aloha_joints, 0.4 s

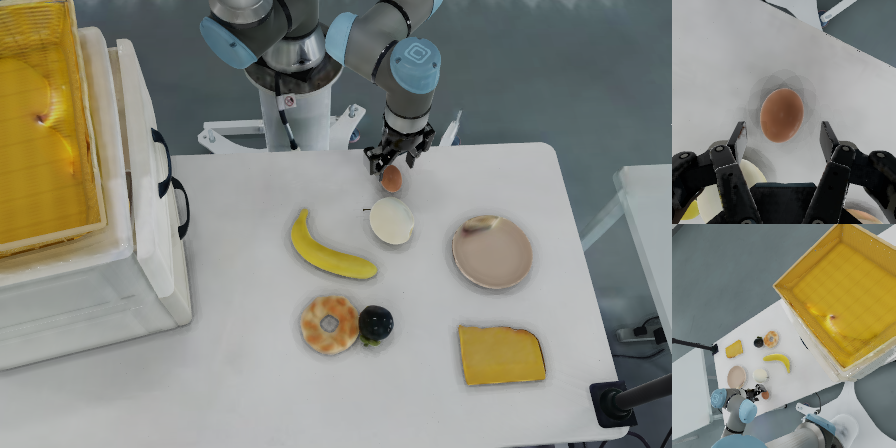R joints 166 -93 -136 -41 90 204, 222 338 56, 0 0 -100, -79 62 0, 68. Camera 830 466 999, -42 -17 -89, -42 91 3
[2.897, -1.629, -2.370, -0.716, 1.578, 3.562, 0.76]

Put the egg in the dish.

[2.897, -1.663, -2.385, -0.670, 1.575, 3.562, 0.75]
